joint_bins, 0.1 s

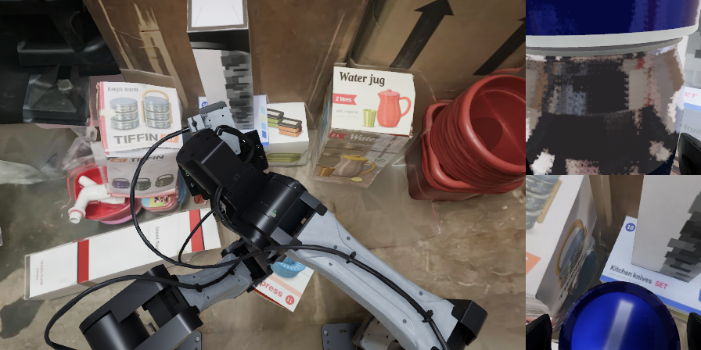R joints 49 92 97 -48 21 19, 331 62 306, 72 28 -64, 36 -93 -1, 85. L joints -55 102 41 50 -86 -9, 328 56 182, 86 52 -1, 52 -86 -1, 85. Camera 71 -3 870, 35 -2 -94, -5 -100 0

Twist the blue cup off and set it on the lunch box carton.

128 128 128 128 128 128 218 128 128 128 129 128 129 218
